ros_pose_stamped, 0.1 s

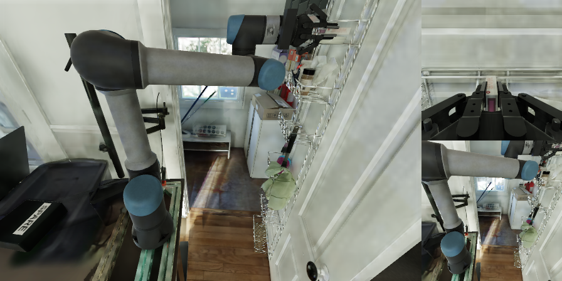R 575 194 658, 99 -14 0, 0 -1 -100, 14. Camera 186 -380 650, 6 84 -54, 100 -6 2
pose: {position: {x: 0.5746, y: 0.1938, z: 0.6579}, orientation: {x: -0.464, y: 0.533, z: -0.536, w: 0.462}}
gripper: {position: 0.0138}

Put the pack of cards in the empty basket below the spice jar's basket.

pose: {position: {x: 0.5705, y: 0.1493, z: 0.6592}, orientation: {x: -0.463, y: 0.532, z: -0.537, w: 0.462}}
gripper: {position: 0.0000}
